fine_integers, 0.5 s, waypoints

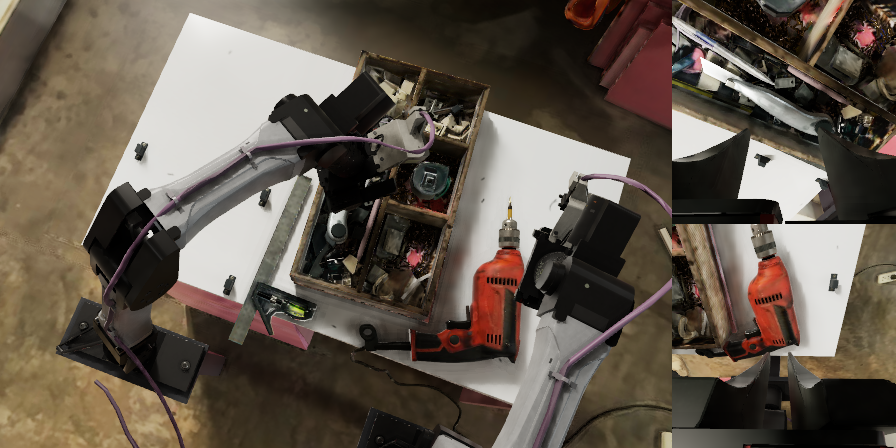R 266 -279 188, 32 1 -95, 0 -100 -1, 18. L 344 17 111, 15 -35 -92, -83 -55 7, 73. Camera 55 -72 1112, 22 8 -97, 35 -94 0
26648,-27923,18839,-30944,-21,-5016,1814,34363,1711,11143,25269,-13435,4374,7261

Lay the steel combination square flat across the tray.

26649,-27911,18837,-30941,-21,-5016,1770,23470,8341,9862,29668,-4362,4189,7330
